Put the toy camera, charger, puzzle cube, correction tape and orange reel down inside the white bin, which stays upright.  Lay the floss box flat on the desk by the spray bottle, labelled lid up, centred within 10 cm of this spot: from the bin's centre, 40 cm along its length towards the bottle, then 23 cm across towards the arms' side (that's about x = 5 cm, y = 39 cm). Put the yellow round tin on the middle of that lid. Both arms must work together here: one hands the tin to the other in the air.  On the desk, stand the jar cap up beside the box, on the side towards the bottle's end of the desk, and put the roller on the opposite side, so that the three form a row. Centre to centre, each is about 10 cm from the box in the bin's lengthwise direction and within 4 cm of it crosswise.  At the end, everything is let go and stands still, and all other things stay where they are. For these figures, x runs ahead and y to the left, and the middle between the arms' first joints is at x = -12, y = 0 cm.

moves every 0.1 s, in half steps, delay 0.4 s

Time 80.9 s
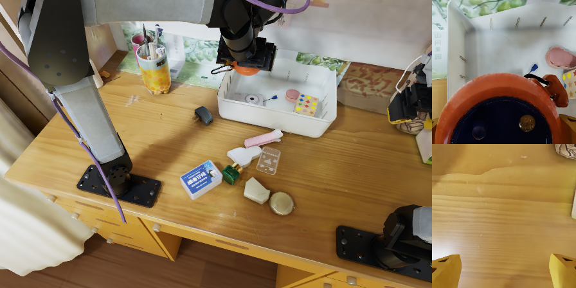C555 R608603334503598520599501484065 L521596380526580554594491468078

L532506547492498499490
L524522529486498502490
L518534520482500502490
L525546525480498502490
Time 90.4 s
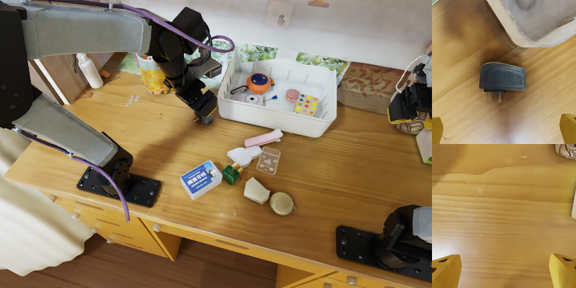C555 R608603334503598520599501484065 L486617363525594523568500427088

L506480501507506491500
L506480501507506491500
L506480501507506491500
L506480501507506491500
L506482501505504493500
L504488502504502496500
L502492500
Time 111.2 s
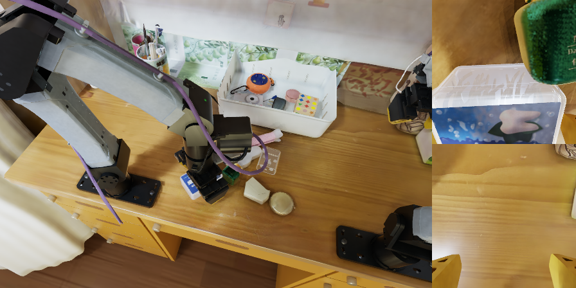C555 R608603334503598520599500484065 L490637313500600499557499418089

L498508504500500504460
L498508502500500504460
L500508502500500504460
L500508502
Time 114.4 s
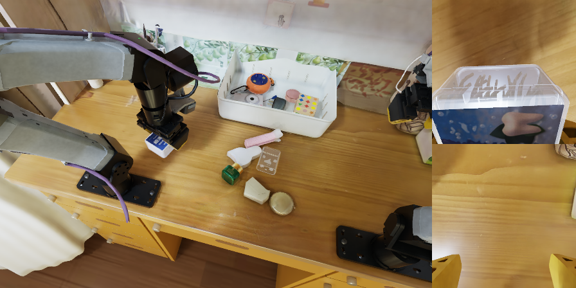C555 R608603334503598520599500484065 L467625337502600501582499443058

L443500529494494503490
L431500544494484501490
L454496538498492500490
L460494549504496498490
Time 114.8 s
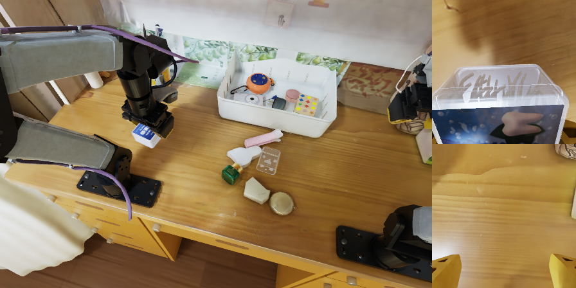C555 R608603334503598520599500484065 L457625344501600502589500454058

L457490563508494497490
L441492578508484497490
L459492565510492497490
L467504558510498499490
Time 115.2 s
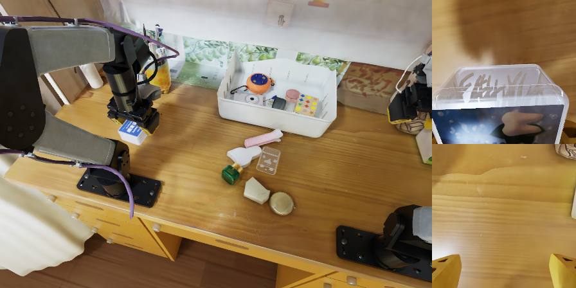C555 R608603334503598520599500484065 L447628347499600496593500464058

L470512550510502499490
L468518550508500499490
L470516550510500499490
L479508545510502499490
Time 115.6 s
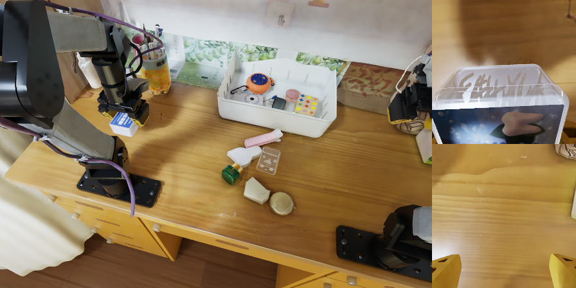C555 R608603334503598520599500484065 L439629354499600495597499474058

L486508536510504499490
L491508529508504499490
L495512523506504499490
L496514517
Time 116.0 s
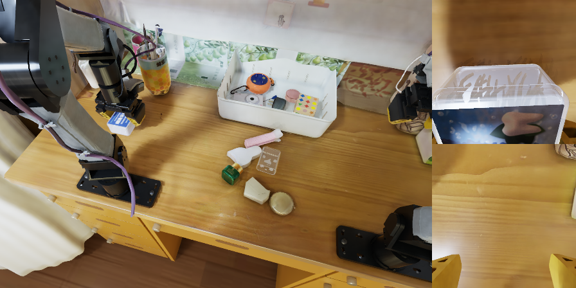C555 R608603334503598520599500484065 L435633358500600495597499476058

L497516510
L497520506
L498520502
L498514502
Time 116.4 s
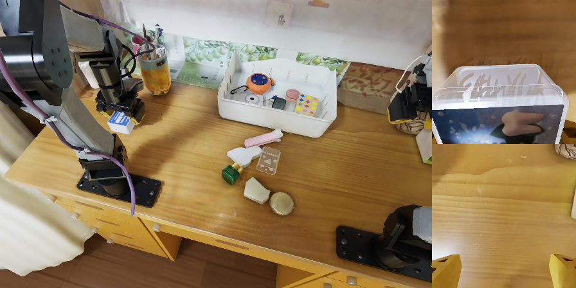C555 R608603334503598520599500484065 L434635361499600498597500476058

L498506502
L498506498
L498506498
L498506498
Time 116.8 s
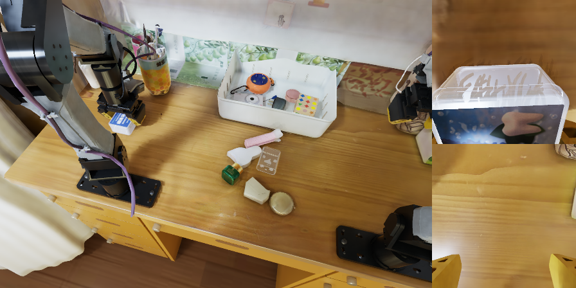C555 R608603334503598520599500484065 L434637362499600498597500476058

L498506498
L498506498
L498506498
L500506498
L500506498
L500506498
L500506498
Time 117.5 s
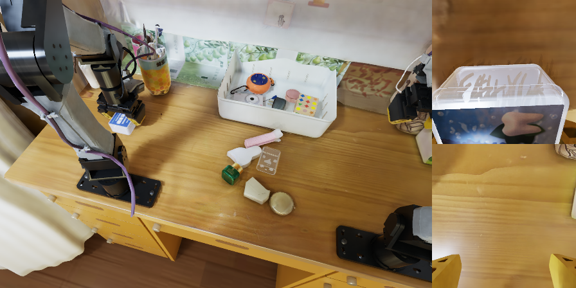C555 R608603334503598520599500484065 L434637362500600499597500475058

L500506498
L500506498
L500506498500500500518
L500506498500500500518
L500506498500500500516
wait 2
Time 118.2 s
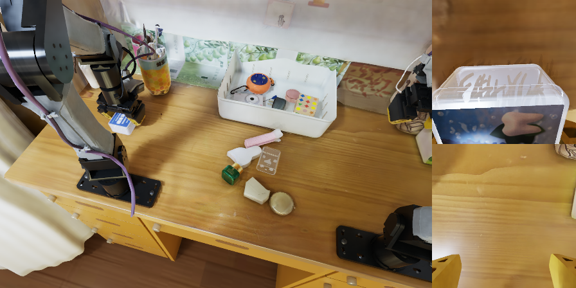C555 R608603334503598520599500484065 L434637362500600499597500475059

hold
L500466498
L500432498
L500388502
L500352504
L526350481496504500500
L552364447486510500500
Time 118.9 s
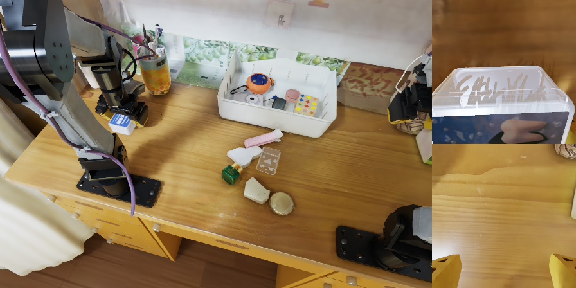C555 R608603334503598520599500484065 L434637362500600498597500475075

L575408423478512499500
L583438416476512499500
L579458418476508499500
L551464440484500500500
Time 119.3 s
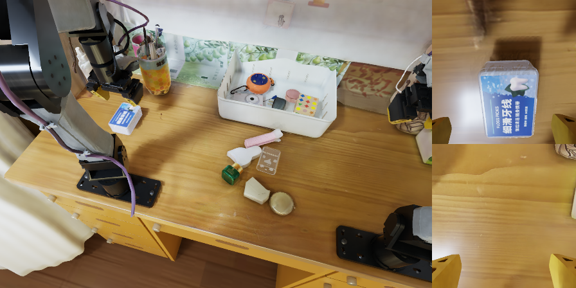C555 R608603334503598520599500484065 L434619366499600505596502473075

L552466447488498499500
L563468450490500499500
L582470444490506497500
L559470455494500497500
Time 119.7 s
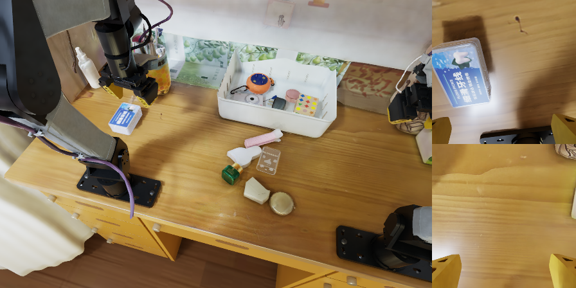C555 R608603334503598520599500484065 L447612357499600494592499461075

L557472455492498497476
L561472452490498497476
L578472444488504497487
L557476455488500499500
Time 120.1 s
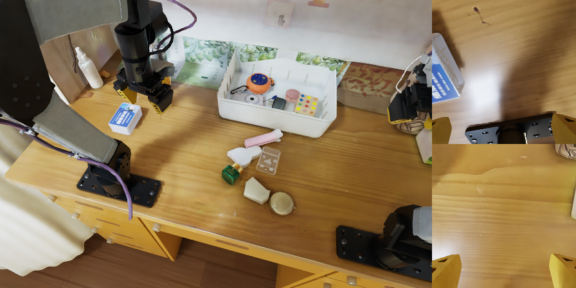C555 R608603334503598520599500484065 L457612352497599490589498455075

L555478455486498500500
L559476451484500502500
L576476443484506502500
L555476453486502502500
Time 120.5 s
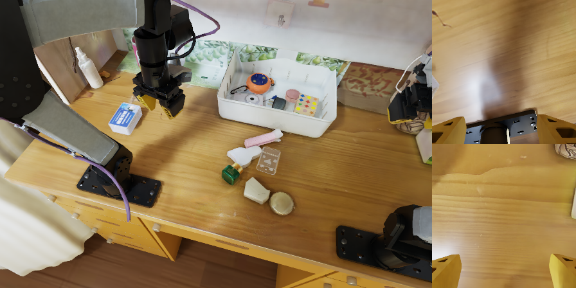C555 R608603334503598520599500484065 L467611346497599488586496449051

L551476454486500502500
L557476453486500502500
L574476443484506504500
L553478451486502504500
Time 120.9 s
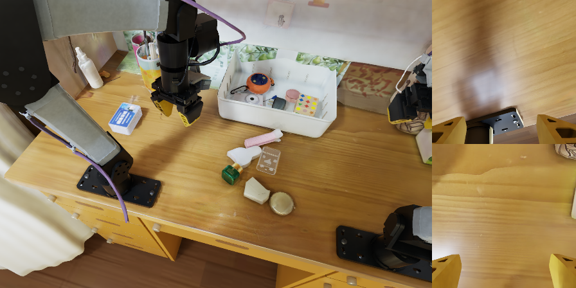C555 R608603334503598520599500484065 L478611341496599483583494444051

L551476454486502504500
L555476451486502504500
L572476443485508506500
L550478450487504506500
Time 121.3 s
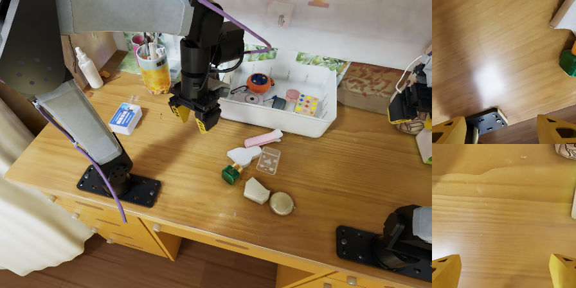C555 R608603334503598520599500484065 L488611336494598480579492439051

L541478455487500506500
L533476458489498505500
L539476457491500505500
L533478456491500507500
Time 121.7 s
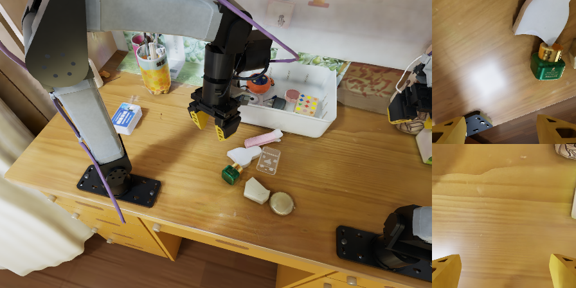C555 R608603334503598520599500484065 L498611331492597476575490435051

L524478461491498507500
L514476468491498507500
L508480469491496507500
L503486471493496507500
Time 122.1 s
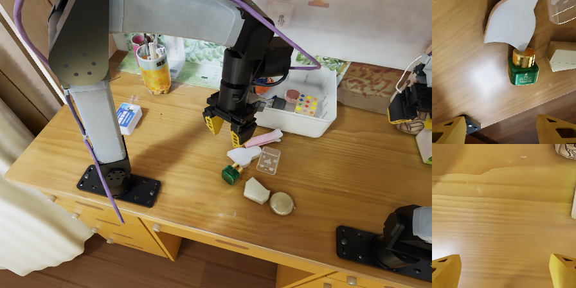C555 R608603334503598520599500484065 L506612327492596474573489433051

L502490470493496507500
L505492471493496507500
L507494473493496507500
L507494475495496505500
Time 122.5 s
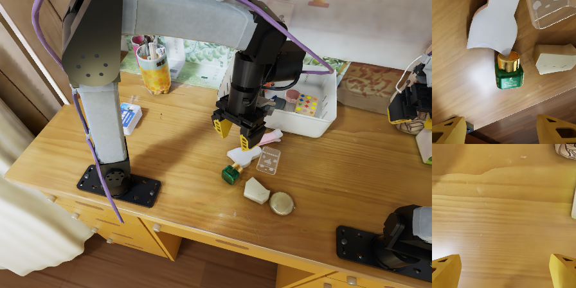C555 R608603334503598520599500484065 L510612325491596473573488433051

L508490479494498503500
L506486481
L506486483
L506484483
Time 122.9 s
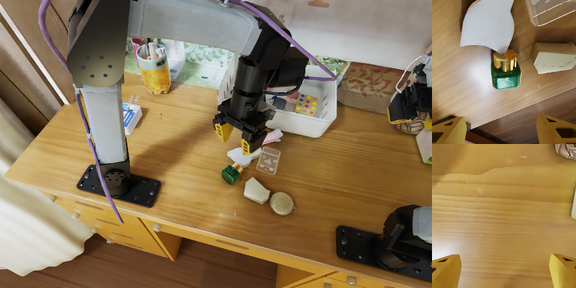C555 R608603334503598520599500484065 L510613323489595472573489433051

L506484483
L506484483
L506484483
L506484483
L504486485
L499490490
L491494495
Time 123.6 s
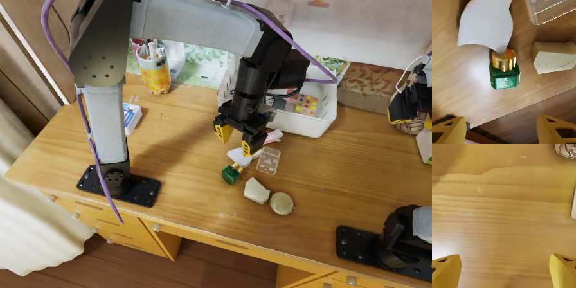C555 R608603334503598520599500484065 L510613322488595472573489433051

L489496495
L489496495
L490496497
L490496497
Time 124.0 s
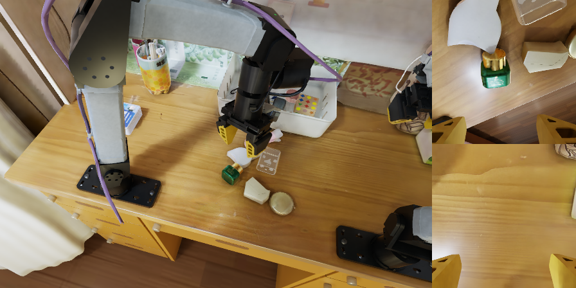C555 R608603334503598520599500484065 L512612321491595471573487433051

L490496497
L490496497
L490496497
L492496497
L494496497
L496498498
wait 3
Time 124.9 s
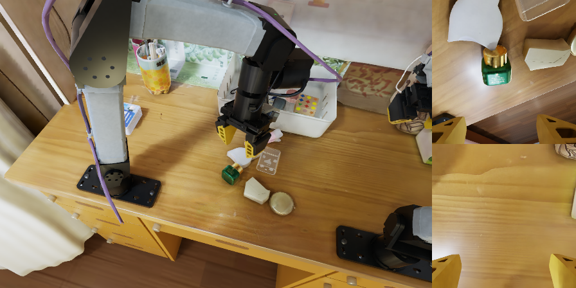C555 R608603334503598520599500484065 L512612321489595470574488434051

hold
L495520495495506505500
L493544491491512509500
L492564487484522516500
L490576485480532518500
L490558487483528512500
L490546487488522503500
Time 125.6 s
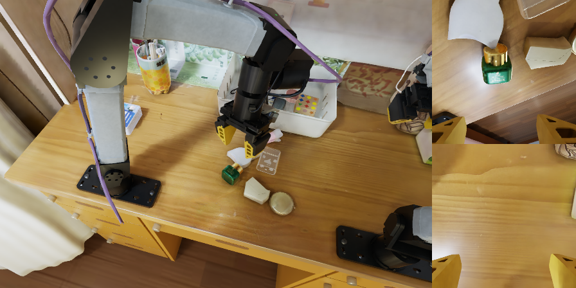C555 R608603334503598520599500484065 L511613320488594469574488434051

L491536489494514497500
L491542489496510496500
L493546491498508496500
L497544492497508494500
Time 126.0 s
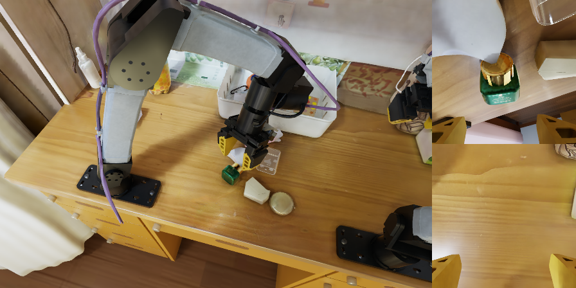C555 R608603334503598520599500484065 L510623319474590463569490428051

L499540494497508494500
L499538494497506494500
L499536494499506494500
L497536494500506496500
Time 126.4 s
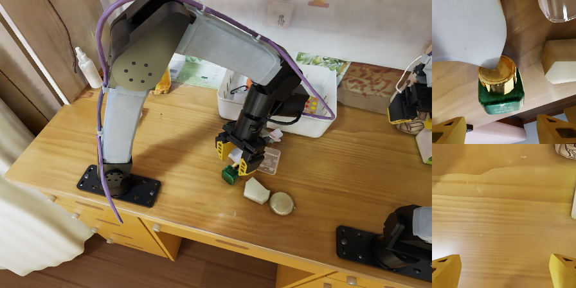C555 R608603334503598520599500484065 L509626318473589463567490427051

L497534494500506496500
L498528496500506496500
L498524496500506496500
L498520498500504496460
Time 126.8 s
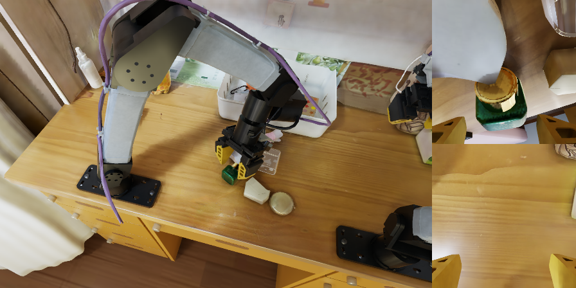C555 R608603334503598520599500484065 L509630317473589462567489426051

L496518498500504498460
L496518498498504498461
L494518499498504498461
L496518498498504498461
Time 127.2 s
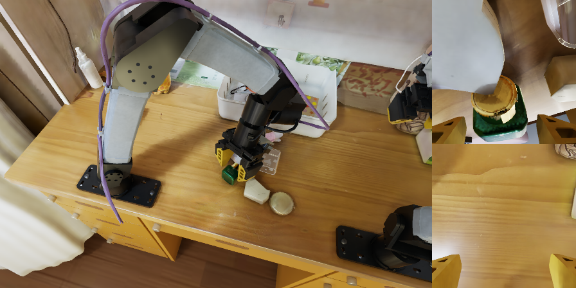C555 R608603334503598520599500484065 L509631317474589463566489426045

L496518498
L496518498
L496518498
L496518496
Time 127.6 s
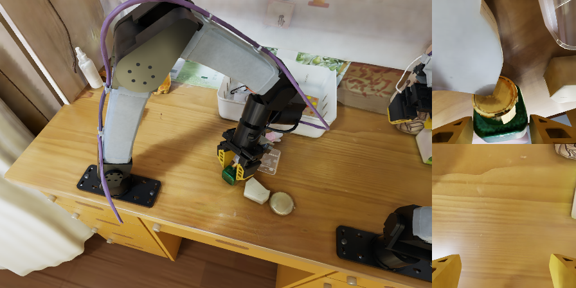C555 R608603334503598520599500484065 L509631317474589463566488426039

L496518498
L496516498
L496516498
L496516498
L496482500
L496446500
L467414514505502495490
L441384527509498491490
L418392542518494484490
L402416554524490481490
L401452552525490487490
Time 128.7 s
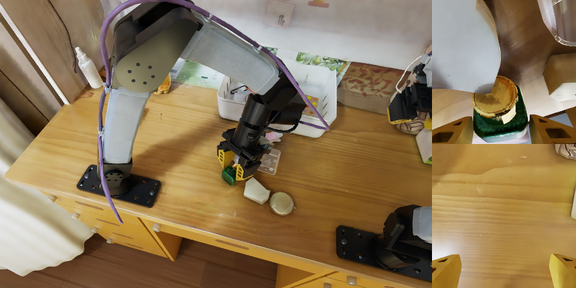C555 R608603334503598520599500484065 L509630316473589462566488426039

L412474559529490487490
L423482566532490482490
L439484564532492480490
L448486573537492475490
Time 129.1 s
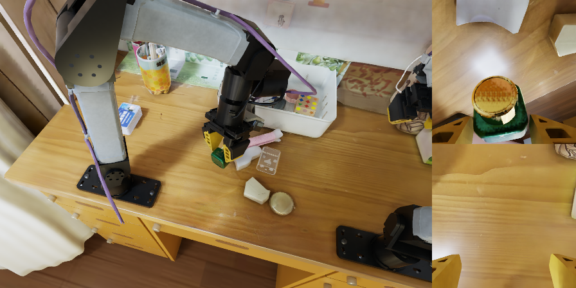C555 R608603334503598520599500484065 L500617321486593467568485428039

L453488578541492473490
L456492574539492475490
L455490578541492473490
L453490582543492473490
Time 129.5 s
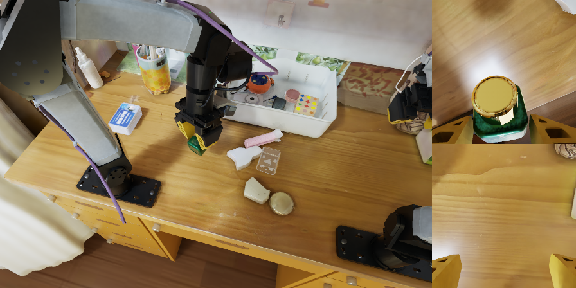C555 R608603334503598520599500484065 L487615328493597475573488433039

L457492576541494475490
L453488576546496476490
L449488577548496476490
L454488570546496478490
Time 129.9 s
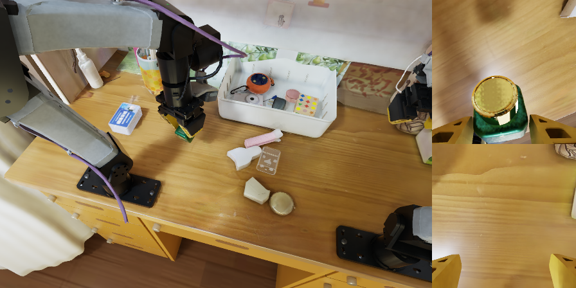C555 R608603334503598520599500484065 L479615337505599488577488437039

L449486566548496478490
L445486565550498478490
L449484560546496480490
L448480556550500480490
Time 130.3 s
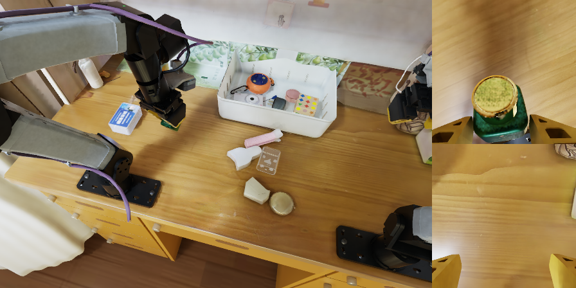C555 R608603334503598520599500484065 L469615345515599503581489443039

L444478553552502480490
L445478549550502482490
L443476545552506484490
L441476545555508485490
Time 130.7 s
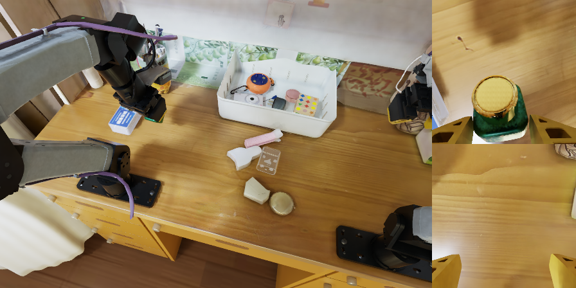C555 R608603334503598520599500484065 L458616350522596519585490449039

L438476542555506487490
L436476540557510491490
L434476540560512493490
L432478538556510495490
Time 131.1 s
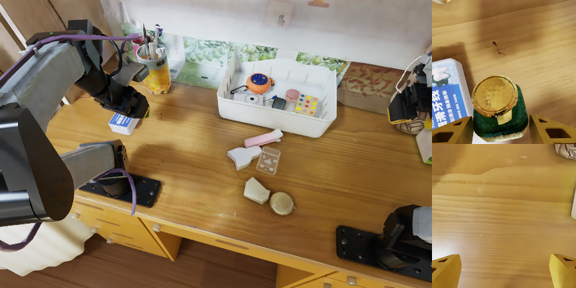C555 R608603334503598520599500484065 L447616354529589534589488456039

L430484539558510499490
L426486539561508503490
L428486537559504505490
L426494539557502507490
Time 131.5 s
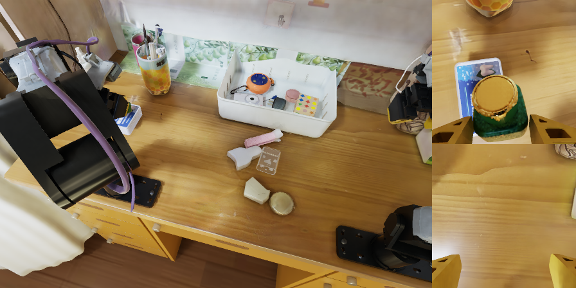C555 R608603334503598520599500484065 L434616356533579551591487461039

L425500543555500508490
L421508544553498508490
L432522538546498511490
L445526533540498515490
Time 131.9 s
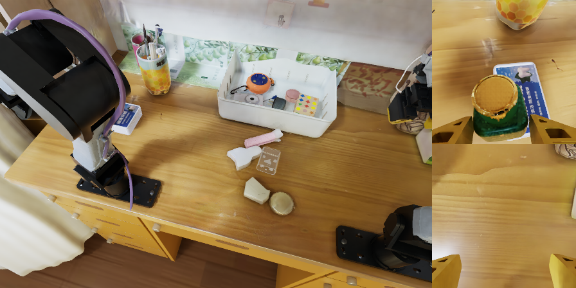C555 R608603334503598520599500484065 L423618359537566565591487462039

L457526527532498516490
L464522522528498515490
L466514520524498513490
L474510515522498514490
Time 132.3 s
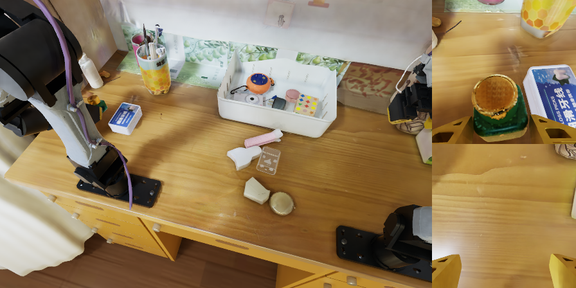C555 R608603334503598520599500484065 L414625364539553575592488462039

L479506511518498512490
L485504508515498510490
L487502508515498508490
L489506505511498509490
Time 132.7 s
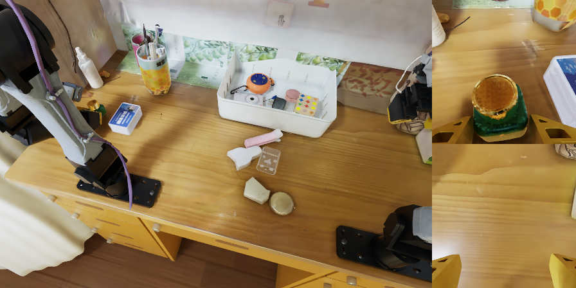C555 R608603334503598520599500484065 L411631366538549579592492461039

L490512501509498509490
L490516499505498507490
L492514497501498508490
L491514495499498508490
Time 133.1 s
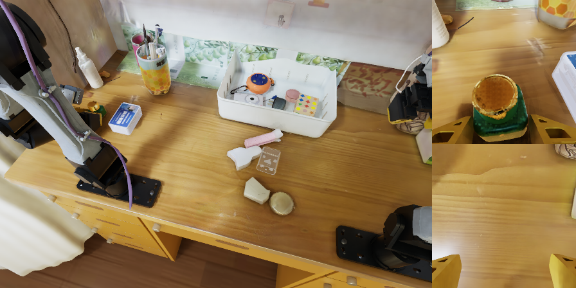C555 R608603334503598520599500484065 L410633367537546581592495461039

L491514493495498509490
L491514493495498509490
L491514493495496509490
L491512493495496509490
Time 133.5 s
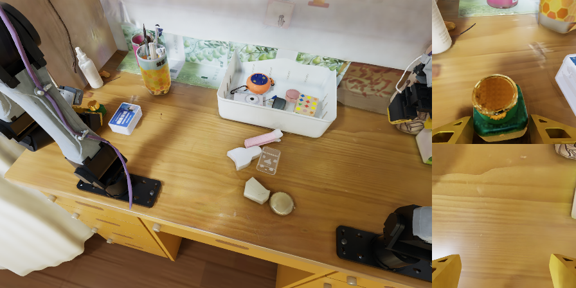C555 R608603334503598520599500484065 L409633368537542583592496460039

L491512493495496509490
L491512493495496507490
L491512493493496507490
L493512493493496507490
L491512493493496507490
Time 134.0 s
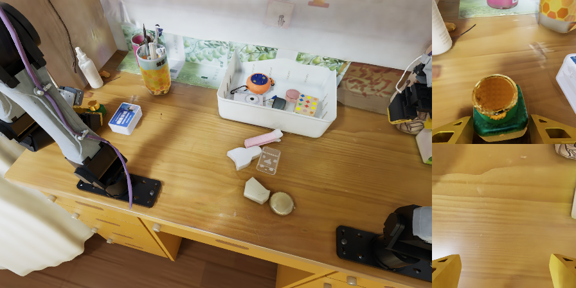C555 R608603334503598520599500484065 L409634368537541583592497460039

L491512493493496507490
L491512493493496507490
L491512493493496507490
L491512493493496507490
L491512493493496507490
